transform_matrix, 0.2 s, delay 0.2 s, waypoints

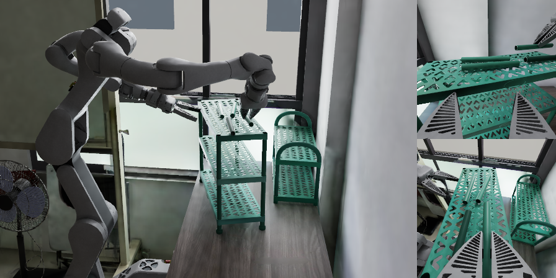R 520 34 491, -16 69 -71, 97 23 1, 16. L 287 263 420, 93 0 -36, -1 -100 -3, 118. Camera 538 -1770 1049, -9 94 -34, 100 10 0
right matrix: -0.166 0.974 -0.156 0.520 0.692 0.228 0.685 0.034 0.703 0.006 -0.711 0.491; gripper: 0.016
left matrix: 0.359 -0.009 0.933 0.287 -0.027 -1.000 0.001 0.263 0.933 -0.025 -0.360 0.420; gripper: 0.118

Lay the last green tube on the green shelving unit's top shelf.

right matrix: -0.155 0.975 -0.160 0.514 0.691 0.223 0.687 0.044 0.706 -0.004 -0.709 0.464; gripper: 0.000
